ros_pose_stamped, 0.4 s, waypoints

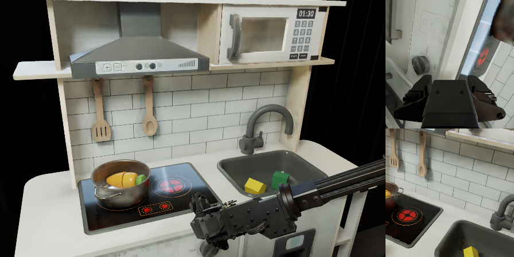R 211 109 94, 76 -15 -63, 65 23 72, 50. Camera -198 337 466, 83 -40 -39, -42 -91 3
pose: {position: {x: 0.2106, y: 0.1090, z: 0.0939}, orientation: {x: 0.584, y: 0.689, z: 0.206, w: 0.376}}
gripper: {position: 0.0496}

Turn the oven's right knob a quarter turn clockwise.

pose: {position: {x: 0.1952, y: 0.0805, z: 0.0214}, orientation: {x: 0.459, y: 0.649, z: 0.299, w: 0.527}}
gripper: {position: 0.0506}
